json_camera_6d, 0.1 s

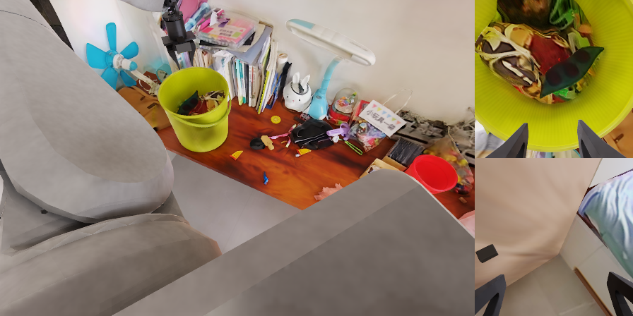R 648 562 784, 74 2 67, 48 68 -56, 89. L -181 -326 813, 8 67 73, -94 30 -18, 43. Base. Head 63 59. Camera 857, -1 -51 -86
{"right": {"position": [0.648, 0.562, 0.784], "rotation": [0.466, -0.735, -0.492, 0.480, 0.678, -0.558], "gripper": 0.089}, "left": {"position": [-0.181, -0.326, 0.813], "rotation": [0.342, 0.673, -0.656, -0.936, 0.304, -0.175], "gripper": 0.043}, "base": [0.000, 0.000, 0.000], "head": [1.092, 1.030]}

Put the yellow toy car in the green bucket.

{"done": true}
